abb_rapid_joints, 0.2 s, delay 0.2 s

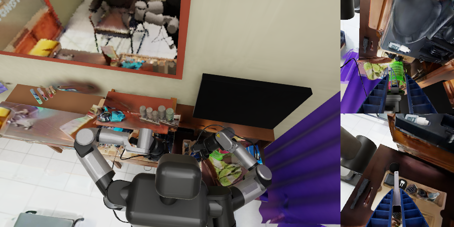R joints -43 -62 36 -101 79 -81 16, 306 -135 169, -22 55 -81, 93 36 -1, 13. L joints -92 69 -75 -137 -97 -55 65, 288 16 267, 17 -44 -88, 93 38 0, 30. Camera -85 1 1368, 50 3 -86, 9 -100 2
T_ROB_R: MoveAbsJ [-43.1,-61.7,36.1,-101.0,78.6,-80.8,15.8], vmax, fine, tool0;
T_ROB_R: g_MoveTo 12.6;
T_ROB_L: MoveAbsJ [-91.9,69.5,-74.6,-136.7,-96.7,-54.5,64.9], vmax, fine, tool0;
T_ROB_L: g_MoveTo 30.1;

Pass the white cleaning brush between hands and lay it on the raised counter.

T_ROB_R: MoveAbsJ [-57.5,-56.6,42.3,-101.5,74.7,-79.1,27.6], vmax, fine, tool0;
T_ROB_R: g_MoveTo 0.0;
T_ROB_L: g_MoveTo 29.8;
